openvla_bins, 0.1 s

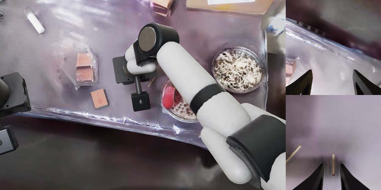R -23 -53 794, -3 18 98, -98 17 -6, 21. L -266 31 594, 0 35 94, -95 30 -11, 51. Camera 739, 0 -35 -94

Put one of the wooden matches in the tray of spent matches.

128 128 128 128 128 129 60 128 128 128 128 128 128 145
